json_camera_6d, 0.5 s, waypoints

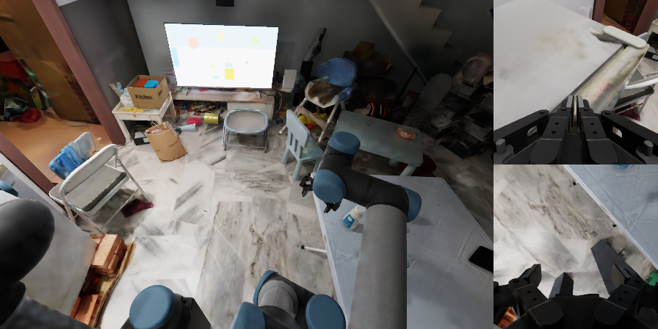R 249 138 775, -4 68 73, 69 55 -47, 85. L -1005 132 705, -57 8 82, 68 -52 52, 5. Camera 1678, 3 -69 -72
{"right": {"position": [0.249, 0.138, 0.775], "rotation": [0.721, -0.485, 0.494, 0.691, 0.547, -0.472], "gripper": 0.085}, "left": {"position": [-1.005, 0.132, 0.705], "rotation": [-0.469, -0.850, -0.240, 0.676, -0.521, 0.521], "gripper": 0.005}}

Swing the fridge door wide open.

{"right": {"position": [0.248, 0.138, 0.775], "rotation": [0.721, -0.485, 0.494, 0.691, 0.547, -0.472], "gripper": 0.085}, "left": {"position": [-1.004, 0.141, 0.713], "rotation": [-0.478, -0.847, -0.231, 0.676, -0.523, 0.519], "gripper": 0.000}}
